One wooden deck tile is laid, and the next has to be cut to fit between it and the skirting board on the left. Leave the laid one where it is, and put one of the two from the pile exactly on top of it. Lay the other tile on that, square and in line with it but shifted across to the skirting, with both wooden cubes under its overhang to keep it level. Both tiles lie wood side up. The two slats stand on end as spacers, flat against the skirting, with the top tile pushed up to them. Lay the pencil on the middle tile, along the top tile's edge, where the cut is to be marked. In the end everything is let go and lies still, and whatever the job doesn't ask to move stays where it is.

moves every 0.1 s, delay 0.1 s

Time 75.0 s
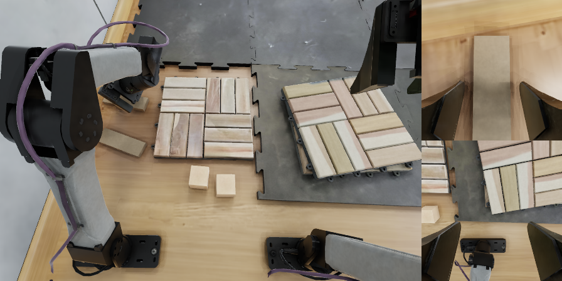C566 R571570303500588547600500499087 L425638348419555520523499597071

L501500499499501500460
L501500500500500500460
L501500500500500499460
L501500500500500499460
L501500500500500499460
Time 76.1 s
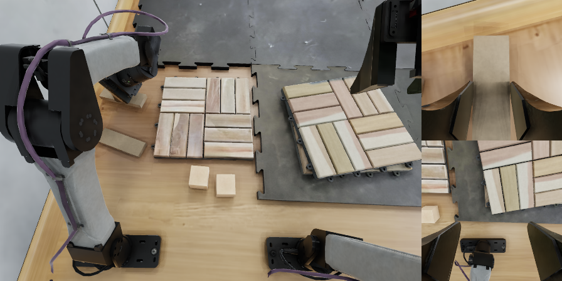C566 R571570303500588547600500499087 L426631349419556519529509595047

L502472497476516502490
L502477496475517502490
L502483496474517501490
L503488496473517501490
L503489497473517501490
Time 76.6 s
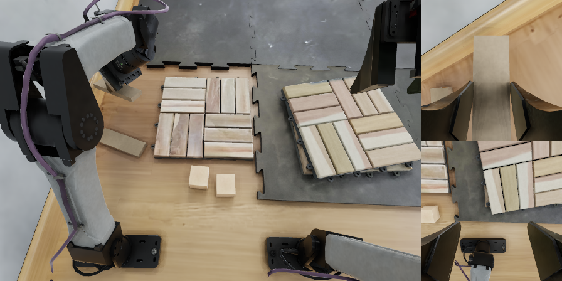C566 R571570303500588547600500499087 L426623350421559519545533583047

L503489497473518501490
L503488496473518501490
L503488496474518501490
L502488497474519501490
L502489497474519501490
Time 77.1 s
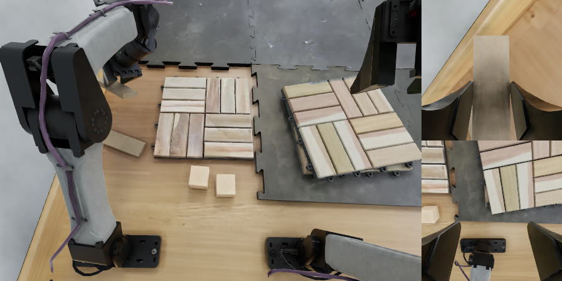C566 R571570303500588547600500499087 L426620351424562517558556559047

L502489497474519501490
L502489498475519501490
L501489497475519501490
L501490498475519501490
L501490498475519500490
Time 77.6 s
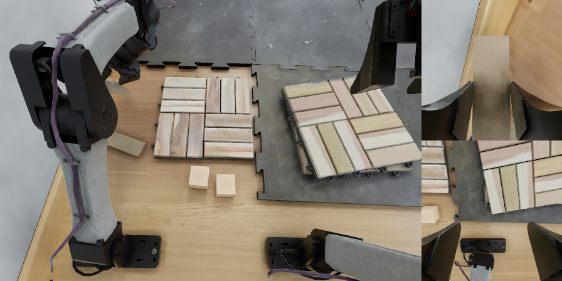C566 R571570303500588547600500499087 L425618351426565515566570527047

L501491499475520500490
L501491498475520500490
L500491498475520500490
L500492499476520500490
L499493499476520500490
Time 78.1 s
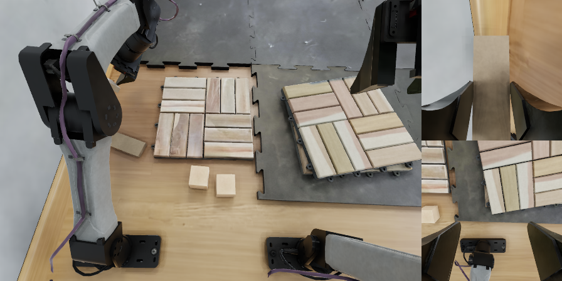C566 R571570303500588547600500499087 L425616352428568513568573492047

L498493499476521499490
L498493500476521499490
L498494500476521499490
L498494501477521499490
L497495501477521499490
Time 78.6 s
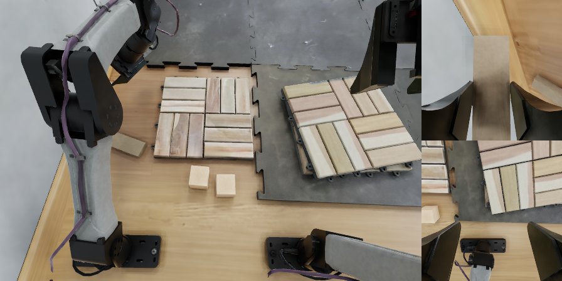C566 R571570303500588547600500499087 L424616352430571511561567457047

L495496501477521499490
L494497500477521499490
L492498499477521499490
L491499498477521498490
L491497500478521498490
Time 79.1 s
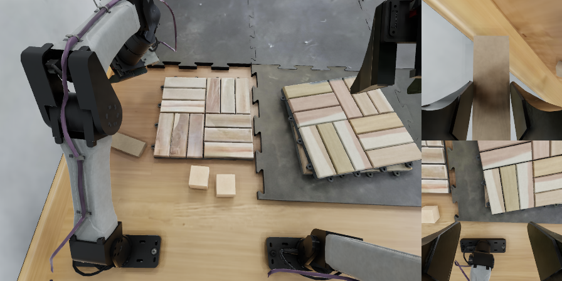C566 R571570303500588547600500499087 L422617352432573508546550426047

L492493502480521497490
L493491503482521497490
L493491502482521497490
L492490502483521497490
L492487503484522497490
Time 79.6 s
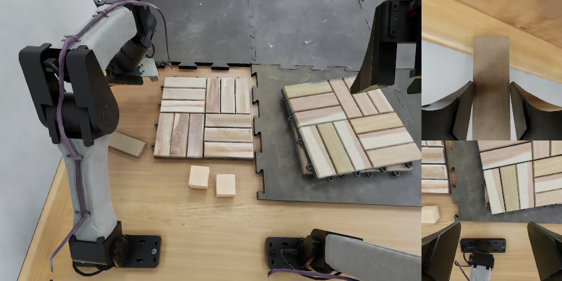C566 R571570303500588547600500499087 L419620352435576502525525406047

L491485503485522496490
L490486504487521496490
L488488505488521496490
L487493505493515497490
L488495505498509498490
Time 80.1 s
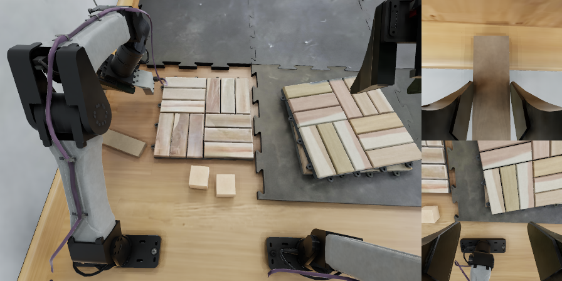C566 R571570303500588547600500499087 L415624352437578499502500400047

L490494506503505498490
L492492505505503498490
L491491504505501499490
L491488504506500499490
L492489504506500499490
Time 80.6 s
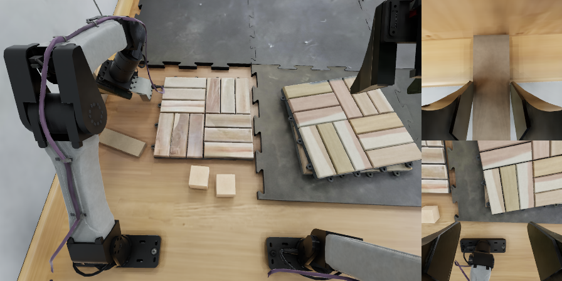C566 R571570303500588547600500499087 L413629352438579499495495400047

L491492504506500499490
L491495505506499500490
L491495505505499500490
L491495504505499499490
L491495504505499499490
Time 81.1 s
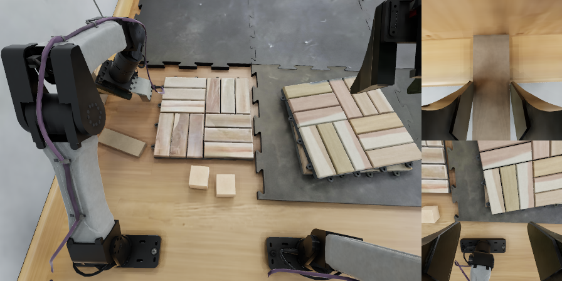C566 R571570303500588547600500499087 L413629352439579500494496400047

L491495504505499500490
L491495504504499500490
L491495504504499500490
L492495504504499499490
L492495503504499500490
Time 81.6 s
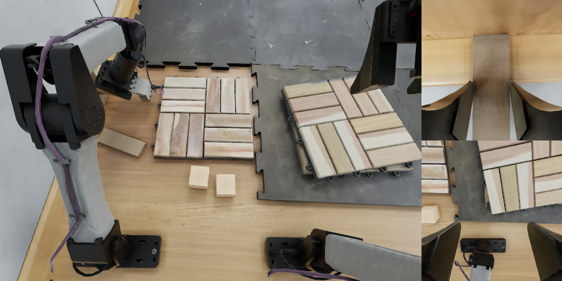C566 R571570303500588547600500499087 L413629352439579500494496400047

L492495503504499500490
L494495503504499500490
L494495503503499500490
L494495503503499500490
L494495503503499500490
L494495503503499500490
L494495503503499500490
L494495503503499500490
L494495503503499500490
L494495503503499500490
L494495503503499500490
L494495503503499500540
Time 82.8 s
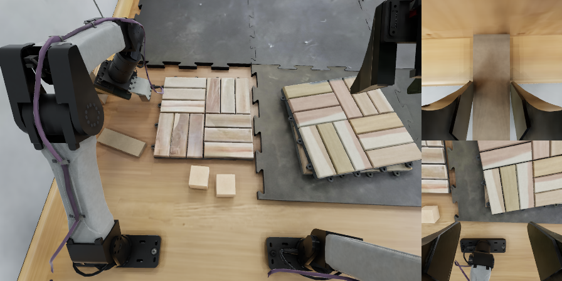C566 R571570303500588547600500499087 L412629352439579501494497400047

L494495503503499500540
L494495502503499500535
L504496499
L508496499
L508497499
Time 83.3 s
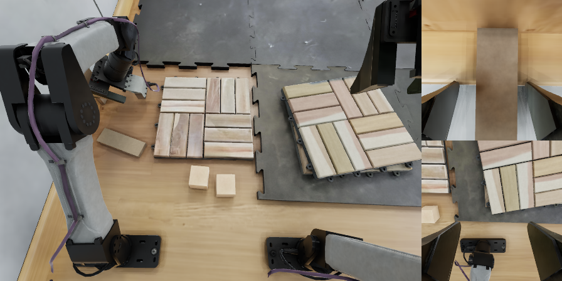C566 R571570303500588547600500499087 L408629354439579503497501400086

L506497498
L505497498
L505497498
L504496498
L502496498
L500497497
L500499498
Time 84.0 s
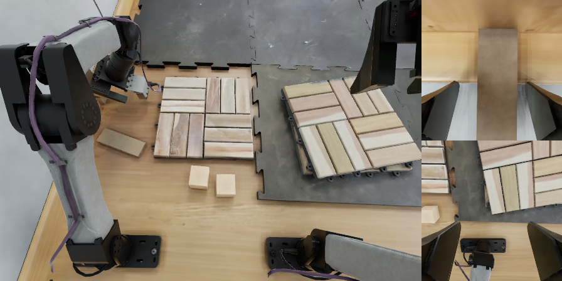C566 R571570303500588547600500499087 L410628354439579504495501400086

L500500498
hold
hold
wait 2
L514491500
L528482499
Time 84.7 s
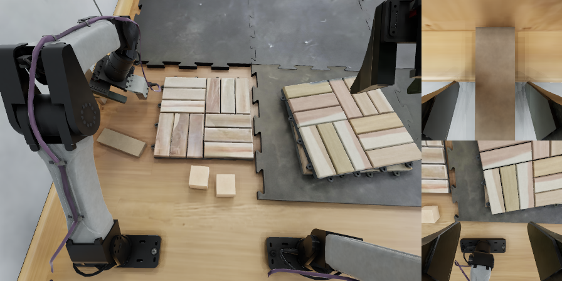C566 R571570303500588547600500499087 L410628353439579503496500400086

L539476496500500498500
L543474493502499497500
L532480489501498496500
L526487479500497493500
L525493473500497490500
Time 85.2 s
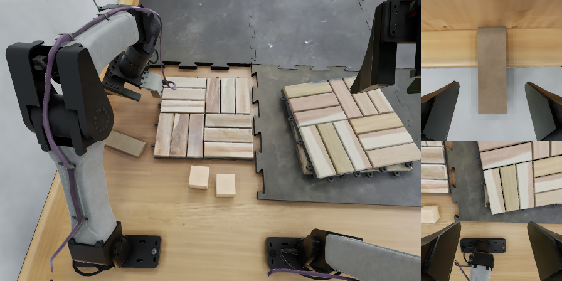C566 R571570303500588547600500499087 L425621351440580503493499400086

L525497469500498488500
L529502465499498487500
L532506466499499486500
L532508468499499486500
L532509469500499485500
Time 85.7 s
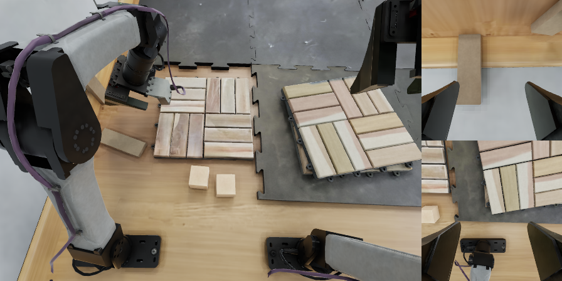C566 R571570303500588547600500499087 L433618337449586502493498400086

L533508470501498485500
L533508473501498485500
L535508474501498484500
L536508474501498484500
L535508474501498484500
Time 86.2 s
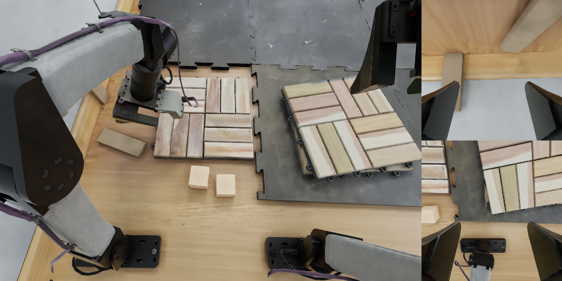C566 R571570303500588547600500499087 L443618325461592501492497400086

L537507474501498484500
L539507474501498484500
L539507475500498484500
L540506475500498484500
L541506475500497483500
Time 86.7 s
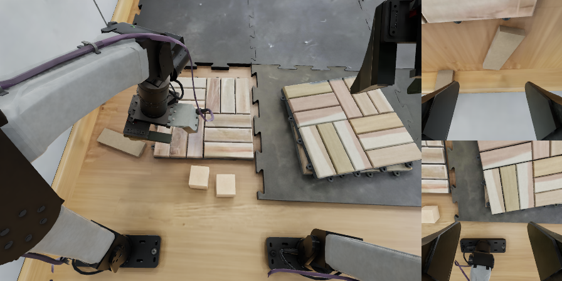C566 R571570303500588547600500499087 L456618311476597501491498400086

L540505476500497484500
L542505476499497483500
L543504475499497483500
L542505475499498484500
L543504475499498483500
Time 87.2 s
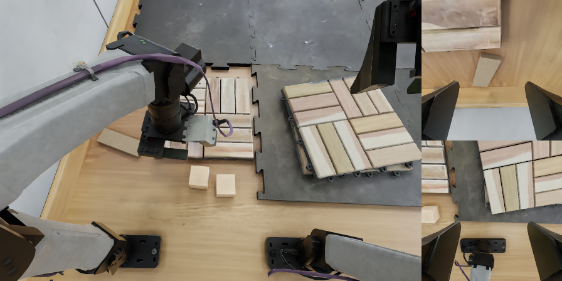C566 R571570303500588547600500499087 L468617300490600501490500401086

L544503474498497483500
L543503476498497483500
L544503476498497483500
L542504477498497483500
L540503479498497484500
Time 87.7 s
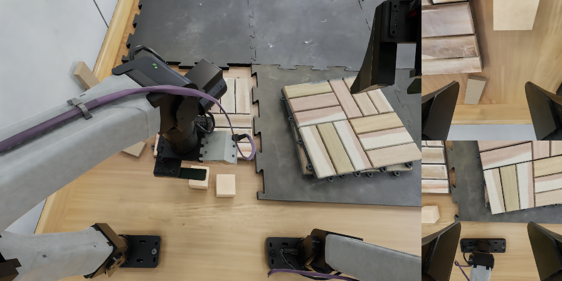C566 R571570303500588547600500499087 L481616289505600500489501401086

L535503484498497486500
L529509490498497489500
L523514495498497491500
L519516497498498492500
L519514499499499492500
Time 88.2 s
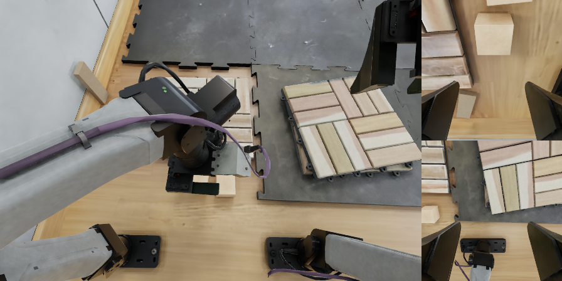C566 R571570303500588547600500499087 L487618282513599499490500400086

L519512501500499492500
L519511501500499492500
L518511501500499492500
L518511500499500492500
L517509501499500492500
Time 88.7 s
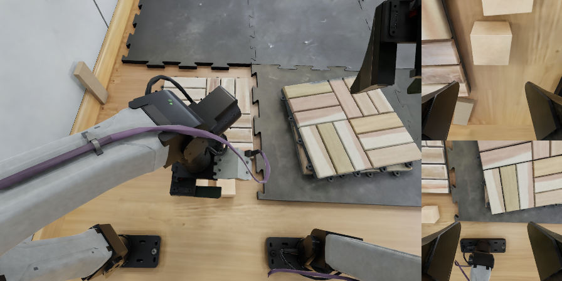C566 R571570303500588547600500499087 L489622281514599499491501400086

L517505501499500493500
L516503502499500493500
L515503501499500494500
L514503502499500494500
L514503501499500494500
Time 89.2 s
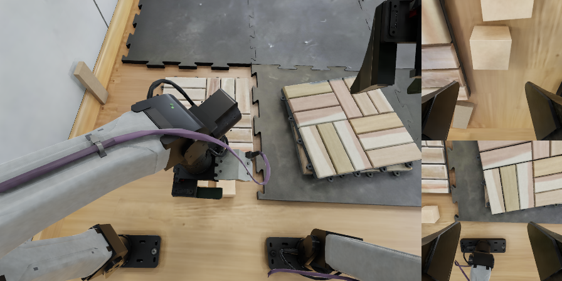C566 R571570303500588547600500499087 L490624281516599499491501400086

L511503501499500495500
L508503500499500497500
L504503500
L501503499
L499503499
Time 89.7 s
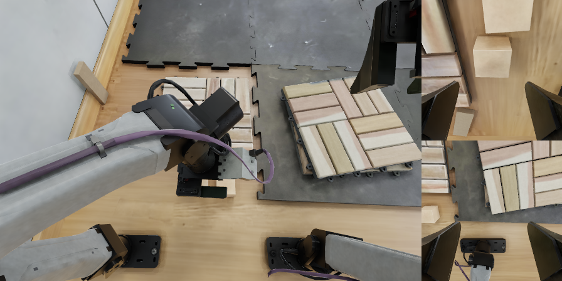C566 R571570303500588547600500499087 L493623281521598499491501400086

L498503499
L498502500
L499502500
hold
hold
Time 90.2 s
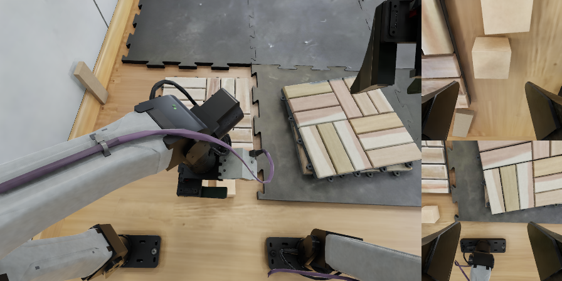C566 R571570303500588547600500499087 L493624281521598498491500400086

hold
hold
L501510500500500500490
L502518501500501500490
L502523500500501500494
L504516502
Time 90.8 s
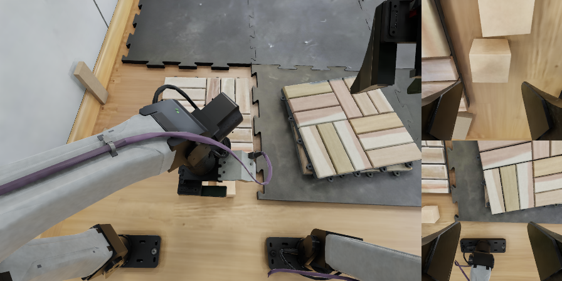C566 R571570303500588547600500499087 L492628281519598497491499400076

L506511503
L506510504502501498500
L504511503
L503511502
L503507502
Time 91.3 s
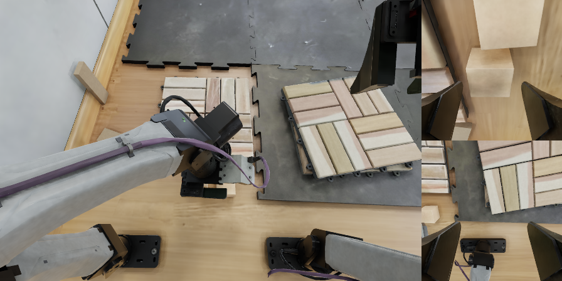C566 R571570303500588547600500499087 L493633281520598497491499400076

L503506502
L502507501
L501509501
L501508501
L502504501
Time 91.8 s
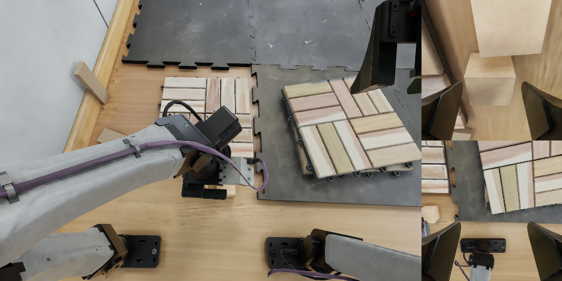C566 R571570303500588547600500499087 L493636281520598497490499400076

L502501501
L501500501
hold
hold
L500500500501500500460
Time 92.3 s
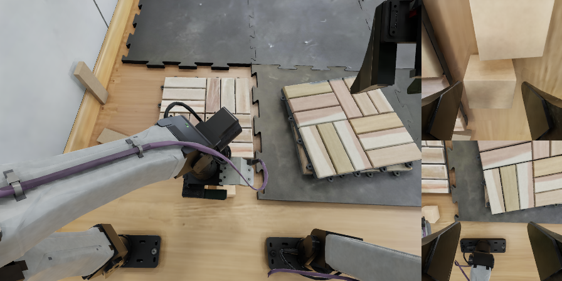C566 R571570303500588547600500499087 L494637281520598498490500400076

L500500500500500500460
L500500500500500500460
L500500500500500500460
L500500501500500500460
L500500500500500500460
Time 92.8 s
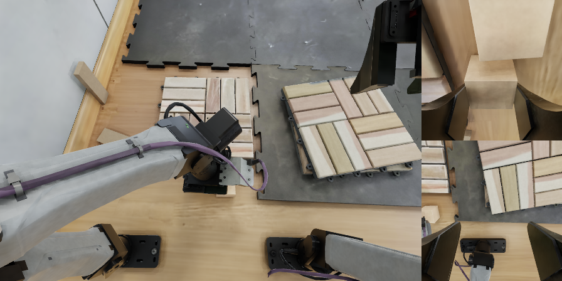C566 R571570303500588547600500499087 L494637281520598498490500400052

L499482501
L499465501
L491457513500493500490
L483454525501486500490
L471466531500480502490
L465478531499478503490
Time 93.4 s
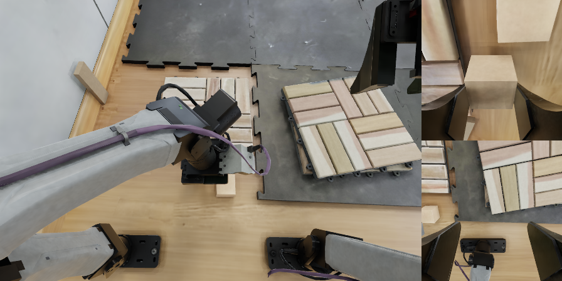C566 R571570303500588547600500499087 L492629286521598500498500400052

L472486522499483504490
L473490523499483504490
L473491528499481504490
L475492527500483504490
L473491530500482504490
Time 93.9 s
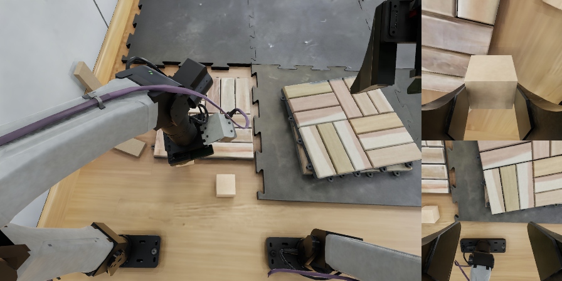C566 R571570303500588547600500499087 L482626296519598503522498403052

L471491530500481504490
L475491527500483504490
L471492528501481504490
L470492529500480504490
L474492526500483504490
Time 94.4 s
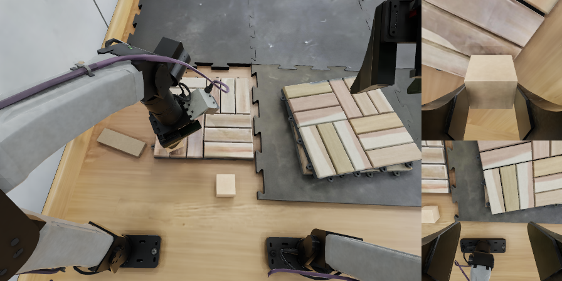C566 R571570303500588547600500499087 L474625306517598506541498409052

L471493529500481504490
L470493529500480504490
L474493525500483503490
L470493527501481503490
L469493528501480503490
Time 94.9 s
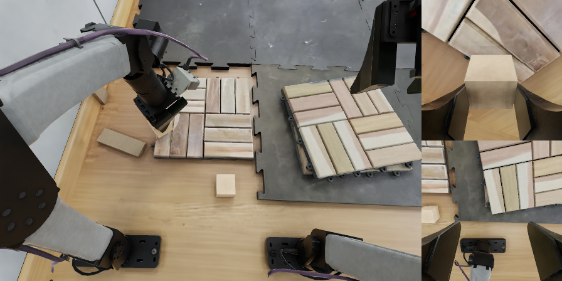C566 R571570303500588547600500499087 L464625319514599510563499422052

L473493525501482503490
L471494527501481503490
L469495528500479503490
L473494526500482503490
L470495527500480503490
